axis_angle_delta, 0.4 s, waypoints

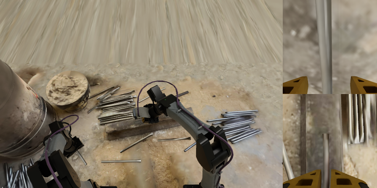R 347 28 114, -1 51 -86, 98 17 9, 6. L 212 396 19, 1 1 -100, 65 -76 0, 40. Camera 30 56 937, 50 -2 -87, -2 -100 1

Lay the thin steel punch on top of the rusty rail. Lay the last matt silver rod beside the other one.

right position: -0.3 0.0 -1.1; rotation: -0.69 0.73 0.00 1.9; gripper: 0.0
left position: -0.3 0.1 -0.6; rotation: -0.37 0.72 -0.59 1.5; gripper: 4.0
